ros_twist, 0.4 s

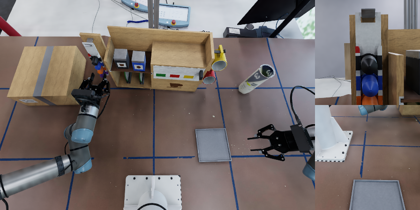R 245 -420 179, -3 74 -68, 100 4 0, 43. L 589 260 173, 99 -9 -7, -9 -100 0, 57. Camera 196 -10 811, 34 -2 -94, -2 -100 2

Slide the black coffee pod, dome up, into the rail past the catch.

right_twist: {linear: {x: 0.000, y: 0.000, z: 0.000}, angular: {x: 0.00, y: 0.00, z: 0.00}}
right_gripper: {position: 0.043}
left_twist: {linear: {x: -0.155, y: 0.014, z: 0.119}, angular: {x: 0.03, y: 0.43, z: 0.01}}
left_gripper: {position: 0.057}
